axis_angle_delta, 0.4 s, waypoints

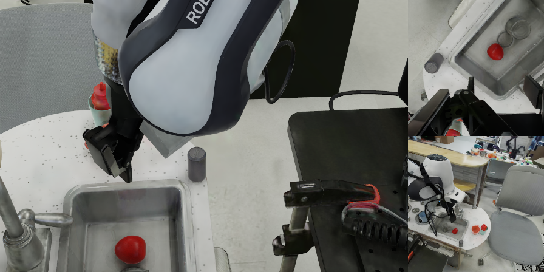R 533 -185 160, 5 -8 -100, 71 70 -2, 62. Camera 481 287 700, -3 -68 -73, -100 4 0

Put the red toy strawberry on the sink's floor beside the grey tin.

position: 0.1 -0.1 -0.1; rotation: 0.12 0.58 -0.81 0.2; gripper: 6.2
